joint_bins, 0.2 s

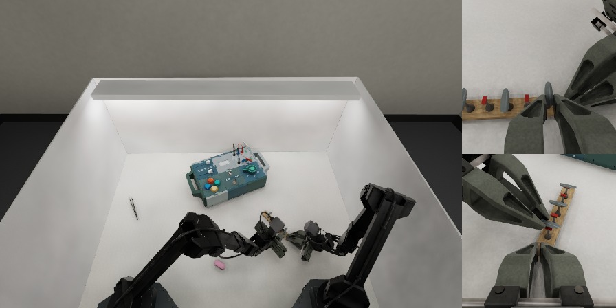R joints -30 36 59 -82 -56 -7, 263 -236 21, 42 71 -56, 86 -51 -1, 0. L joints -64 43 17 -17 -30 10, 278 -203 43, 49 -69 -53, -81 -59 1, 5. Camera -127 18 975, 67 -1 -74, -1 -100 1

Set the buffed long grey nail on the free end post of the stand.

127 128 129 129 126 126 0 128 128 128 128 127 128 0
